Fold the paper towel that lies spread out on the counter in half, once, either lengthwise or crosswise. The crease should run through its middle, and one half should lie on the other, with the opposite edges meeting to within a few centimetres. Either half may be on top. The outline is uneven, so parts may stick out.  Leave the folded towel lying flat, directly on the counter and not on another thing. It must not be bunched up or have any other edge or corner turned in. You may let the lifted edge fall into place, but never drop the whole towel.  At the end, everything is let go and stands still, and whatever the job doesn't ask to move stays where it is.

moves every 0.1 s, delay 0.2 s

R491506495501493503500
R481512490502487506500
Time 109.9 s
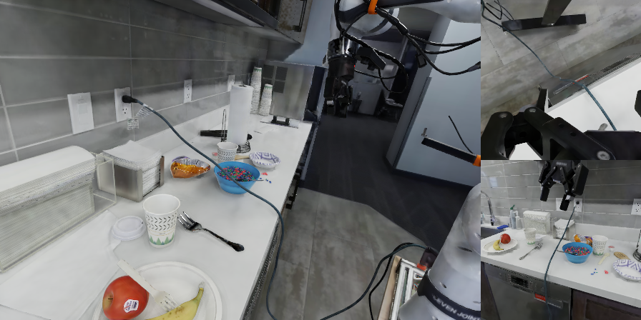C523 R579540436506594467428481433089e634476357

R465523482503476511500
R453532474504468514500
R442538465506459517500
R437540459507454520500
R434539455508450520500
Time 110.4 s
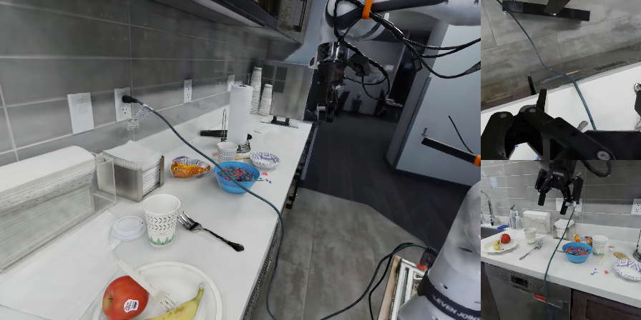C523 R566548433506596473453478414089e633476356

R433537454508449520500
R433535455509448519500
R432533457509447518500
R431531460510447516500
R428530462511447515500
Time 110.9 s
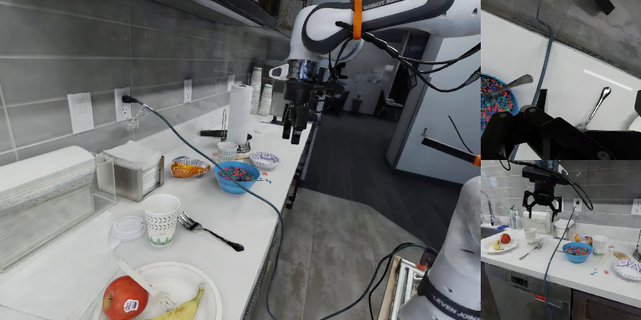C523 R538562418498599486521486403089e631476355

R425529465512446512500
R423528467513446511500
R421526470515445509500
R419523474517445507500
R416519478518445505500
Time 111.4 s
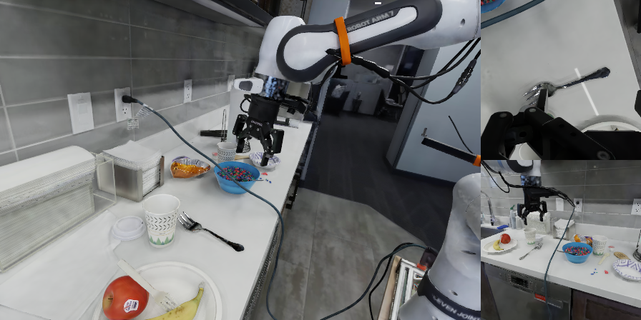C523 R510573403488599497578507438089e622477356

R412516479519446504500
R409515482519446503500
R407514484520446502500
R405513487521447501500
R403512489522448500500
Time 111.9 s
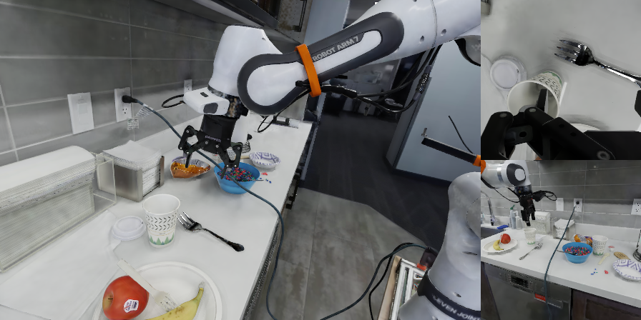C523 R480579393481598509598518506089e603483358

R408510492520452499500
R413509495519456498500
R425507499516464498500
R436505502514471498500
R454503504511479498500
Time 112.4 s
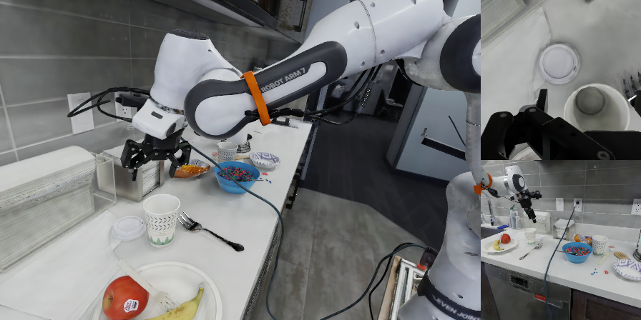C523 R449582388473594520577509563089e584494361

R467501504508485497500
R481499504505491497500
R490498503503495498500
R495498502502497498500
R499498501502498498500
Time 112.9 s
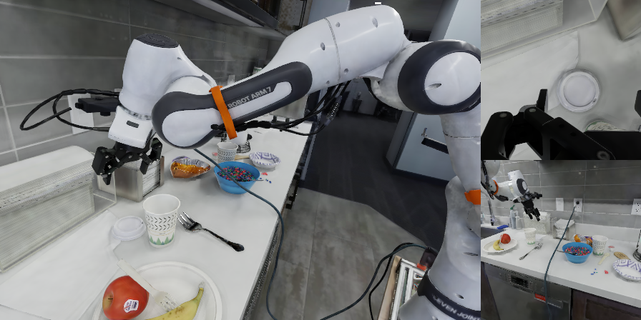C523 R437584389470593523564502577089e574503362

R500499501502499498500
hold
hold
hold
hold
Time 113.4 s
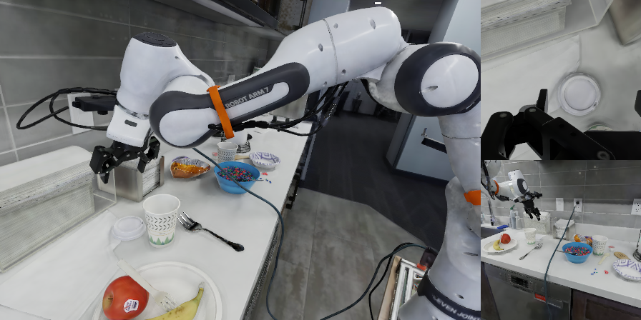C523 R436583389469592523563502578089e574504362

hold
hold
hold
hold
hold
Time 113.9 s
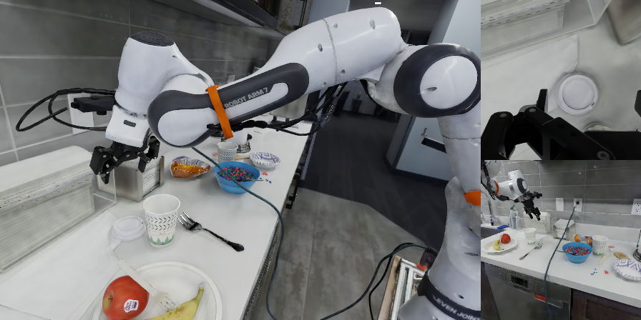C523 R436583389471593524563500578089e573504362

hold
R494508505500499500460
R488517509501499501460
R479534517502498503460
R472548523502498504460
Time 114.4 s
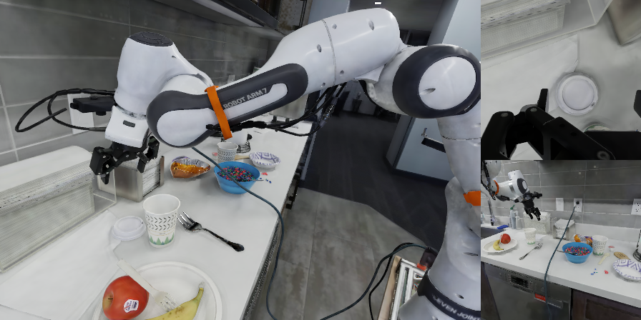C523 R436584390471593524563499578077e571506362

R468559525503498506460
R467565525503497507468
R471561520502498506477
R475554515501499505486
R480540511500500505495
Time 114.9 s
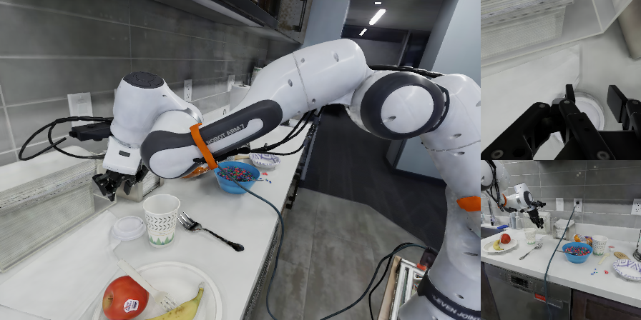C523 R428608397469591527560497580028e564518365

R483529508500500505500
R487519506500500504500
R489513505500500504500
R491507505500500504500
R492504504500500504500
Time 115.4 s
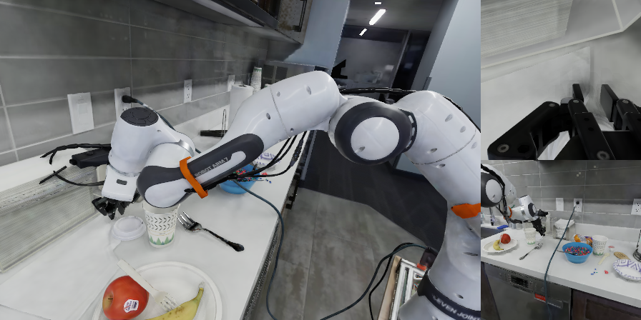C523 R426619399469591527560497580026e559528366

R493502504500500504500
R495501504500500504500
R495501503500500504500
R496501503500501503500
R496501503500501503500
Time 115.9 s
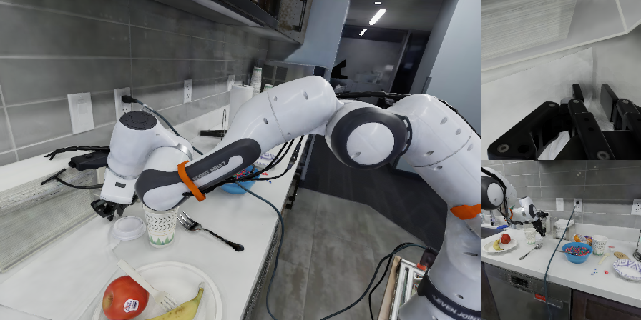C523 R424620399468591527560498580026e559530366

R496501503499501503500
R497501503499501503500
R497501503499501503500
R497501503499501503500
R497501503499501503500
R497501503499501503500
R497501503499501503500
R498501502
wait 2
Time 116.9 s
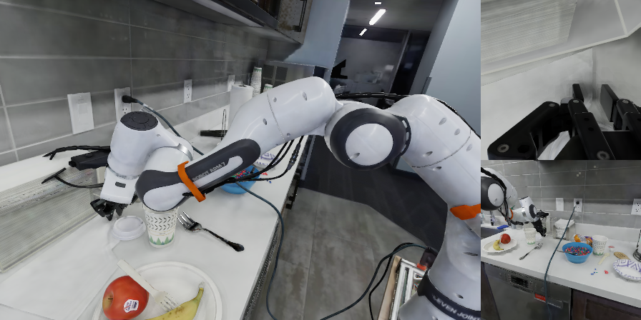C523 R424620400466590527560499580026e559530367

R501501499
R501501499
R501501499
R502501499
R502501499
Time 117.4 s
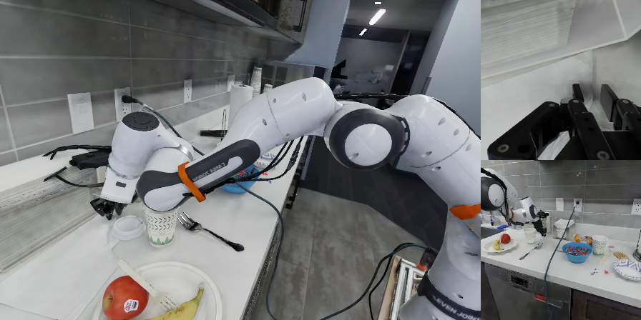C523 R423620400465590527560500580026e559530367

R502501499
R502501499
R500500500501500501500
R499499500501500502500
R499500501502500502500
R500501501502500502500
hold
R502501499
R503501499502500500474
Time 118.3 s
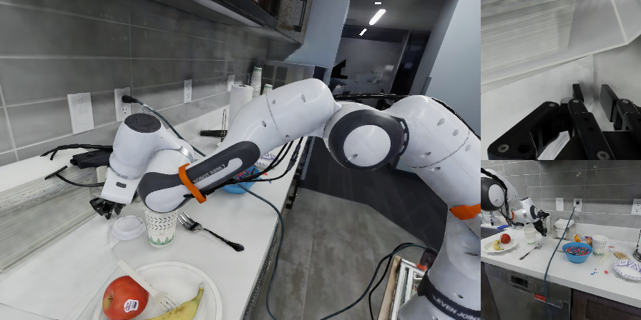C523 R422620401463589527560501580026e559531367

R503501498502500500474
R503501498502500499476
R504501499502500499486
R504501498502500499492
R504501498502500499492
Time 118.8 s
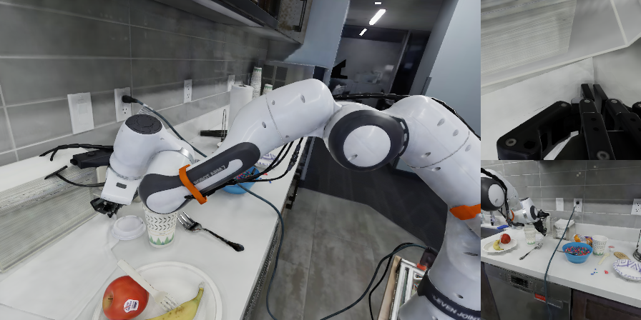C523 R422620401462588527560501580009e558531367

R504501498502500499492
R504501498
R504501499
R504501499
R504501499
R504496498
R504492497501500501492
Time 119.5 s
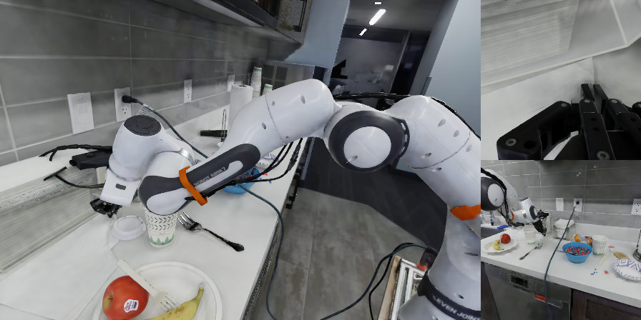C523 R422620401462588529560500580009e558530366

R504480494502499504492
R503469492502499506492
R504459489503498507492
R504453488503497507492
R506457487503497506492
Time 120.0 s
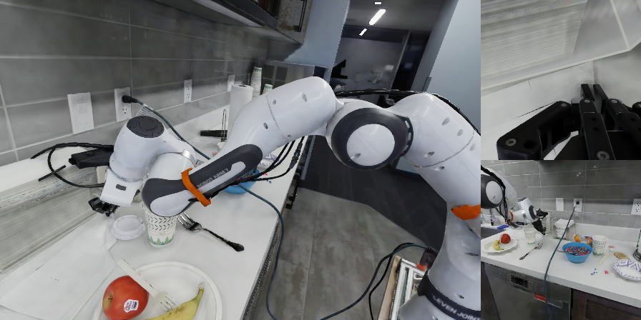C523 R420616399457585530559502581009e560527365

R507464488502497505492
R508475491502497503492
R508483494
R507488497
R506491498
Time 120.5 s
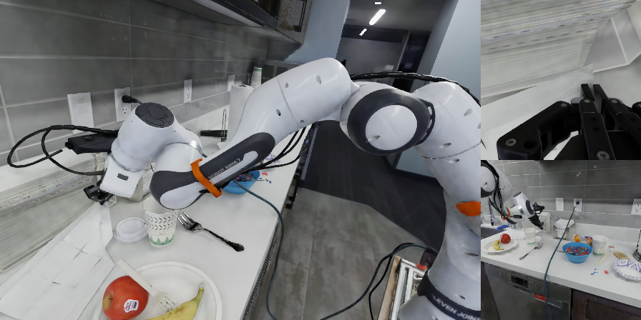C523 R420605395450581531555503583009e562520363

R504491499
R504491499
R503491499
R503491500
R503491500
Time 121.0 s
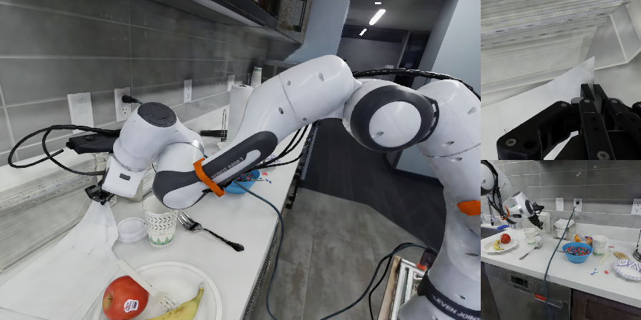C523 R420605395450581530555503583009e563519363

R503491500
R503490499
R503490499
R503491499
R503493499
R502495499
R502496500
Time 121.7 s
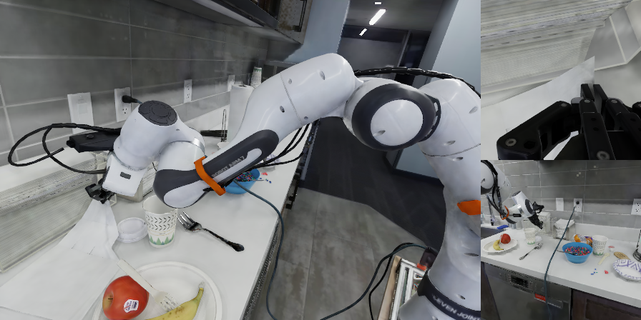C523 R421604395449581531555503583009e563518363

R501497500
R501498500
hold
hold
hold
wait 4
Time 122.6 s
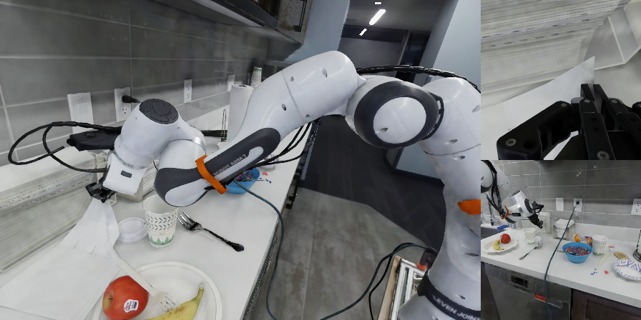C523 R421603395449581531555503583009e564517363

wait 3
R499492494501498502492
R498483488501496503492
R496472475502492505492
R494464466503489506492
R493464454503484505492
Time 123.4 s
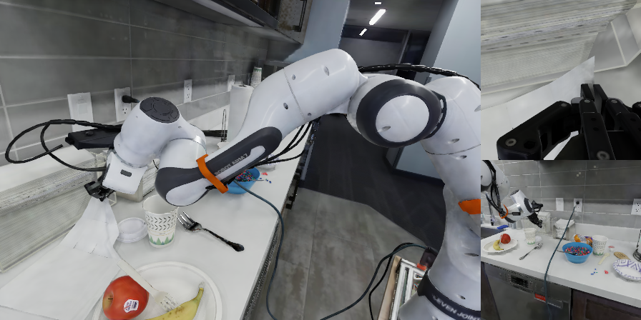C523 R420599392447579530553503585009e565515362

R492466445504481504492
R490475439504478501492
R488483436505477499492
R486496436509480496492
R484506438514483495492
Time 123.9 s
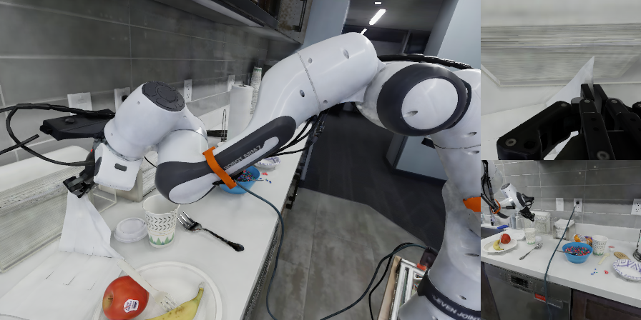C523 R416587371437575521533501594009e567511358

R482517442517486494492
R477526444519488494492
R474537451519489493492
R472546456519490493492
R472549467517491493492
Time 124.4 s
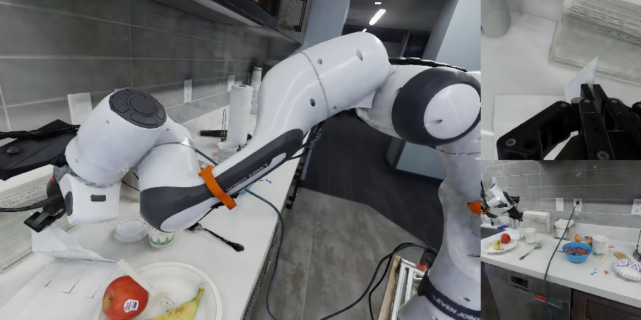C523 R414592346439576523514481597009e565515349

R473548475516492494492
R476540486513494495492
R478532493510496496492
R482523498507497497492
R487522501505498497492
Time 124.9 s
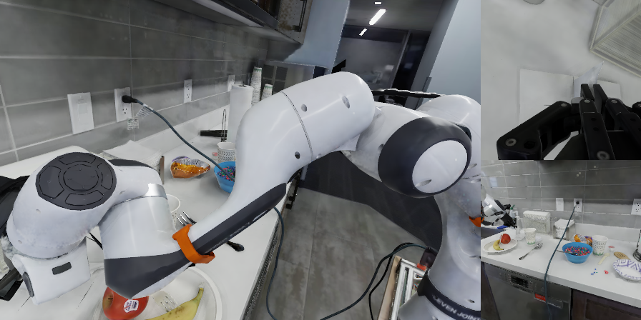C523 R410606334443576531503464593009e558527341

R490521503504499497492
R492520505503500497492
R492515504
R492509503
R493505503
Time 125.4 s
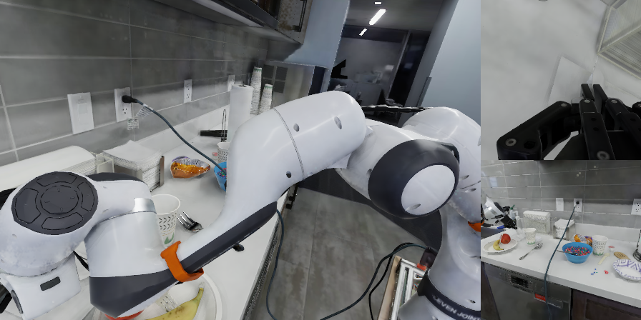C523 R408610334444576533502461592009e556533339

R494504502
R494505502
R494506502
R494506502
R494506502
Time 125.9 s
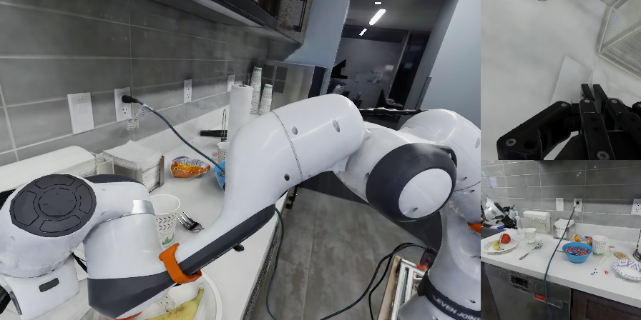C523 R408610334444576534502461592009e556535339

R494506502
R495506502
R494504501
R494501500
R495500500
R495500500
R496500500
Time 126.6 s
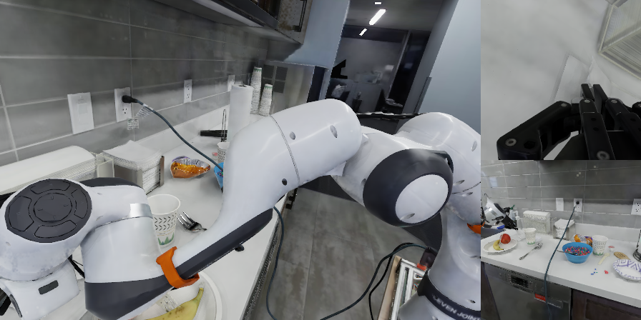C523 R408611335445576535501459591009e555536339

R496500499
R496500499
R496500499
R496500499
R496499499
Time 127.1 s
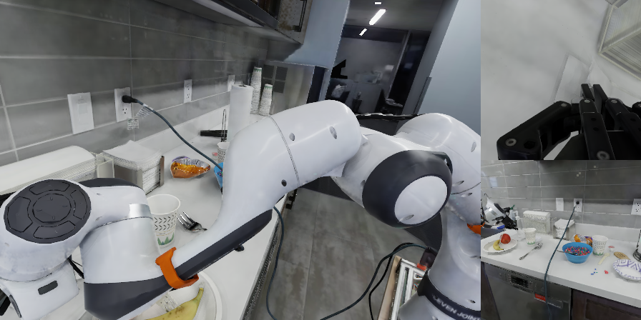C523 R407611335445576535501459591009e555537339

R497499499
R497500499
R498500499
hold
R499500499498500500526
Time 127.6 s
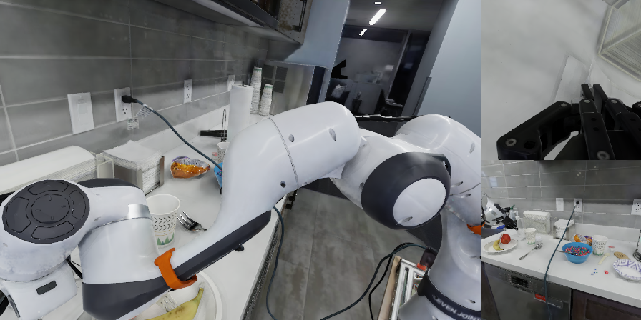C523 R407611335445576535501459591009e555538339

R499500499498500500526
R499500499498500500525
R499498499498500500516
R498496499498500501507
R498494499
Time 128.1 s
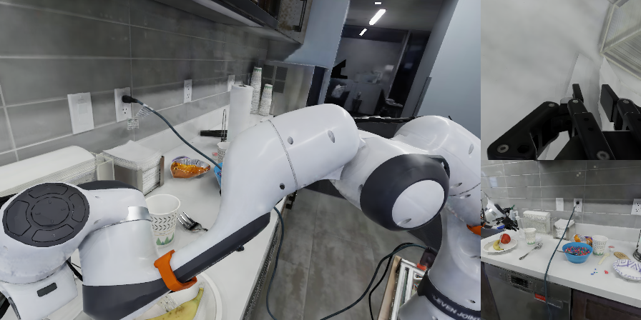C523 R407613335445576535501458591034e555538339

R498494499
R498494499
R498494499
R498494499
R498494499
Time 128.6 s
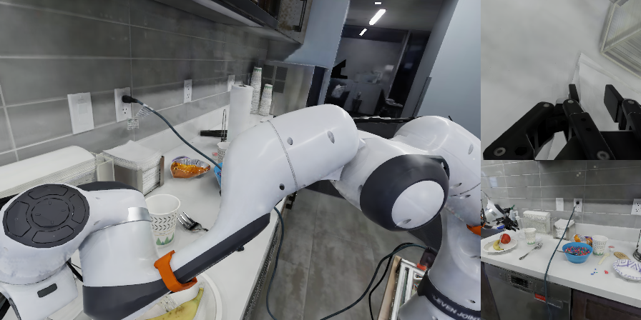C523 R407613335445576535501458591034e555538339

R498495499
R502486498496501500500
R506477498493502499500
R521459501489505498500
R537444505486506496500
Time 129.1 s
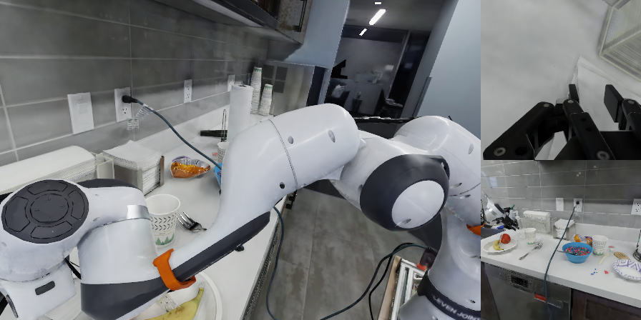C523 R406610334445576534502461592034e556535340

R557441511485507495500
R573443515485507493500
R587452519486507493500
R595461521486507494500
R593474520488506495500
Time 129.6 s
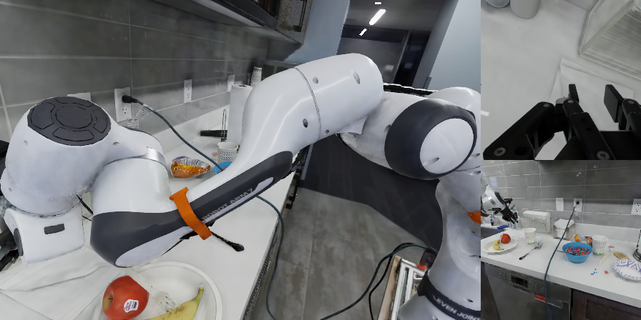C523 R416589338448582524510478597034e564517346

R589486518490505495500
R572495512493503496500e552451517
R556497508495502498500e541465513
R538498504497501499500
R525499502
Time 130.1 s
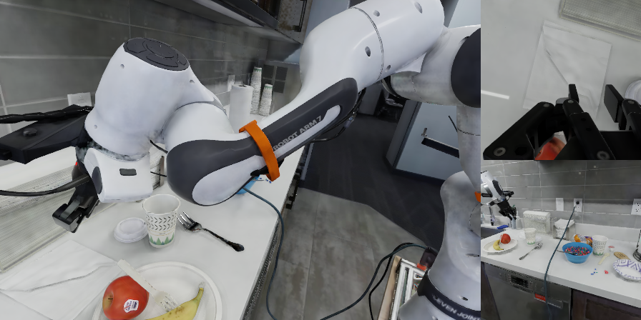C523 R438581344454587517514488598034e579496352

R516500499
R512499498
R510499499
R509497500
R508497501
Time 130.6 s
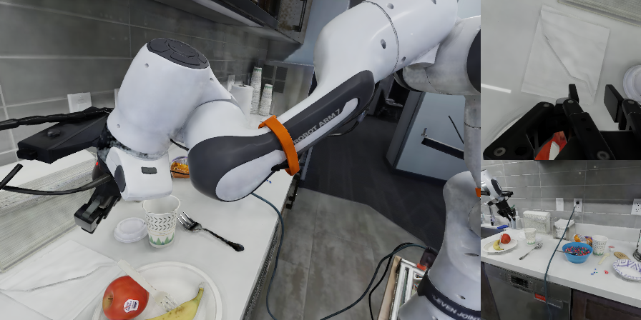C523 R442582344455588517514488598034e584493353

R508496501
R508496501
R508496500
R508496500
R508496500
R508496500
R508496500
R508497501
R506498501
R504499501
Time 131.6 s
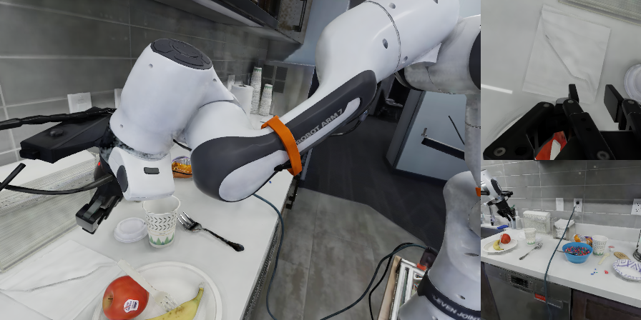C523 R443581344454587516514489598034e584492353

hold
hold
hold
hold
hold
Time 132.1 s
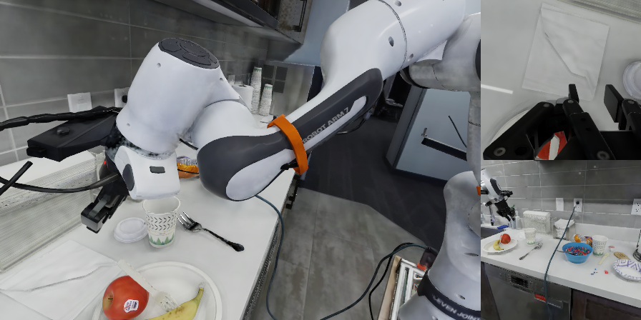C523 R445581344454587516515489598034e586491353

hold
hold
hold
hold
hold
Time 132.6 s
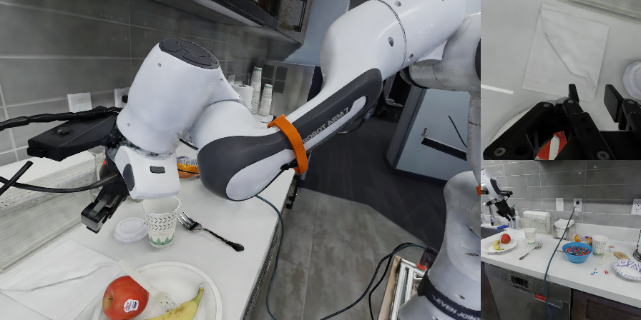C523 R444581344454587516515490598034e586491354

hold
hold
hold
hold
hold
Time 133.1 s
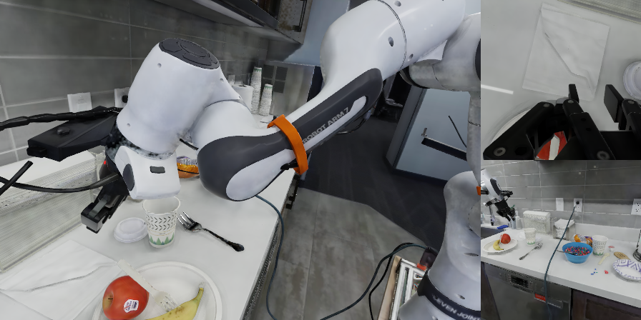C523 R444581344454587516515490598034e586491354

done
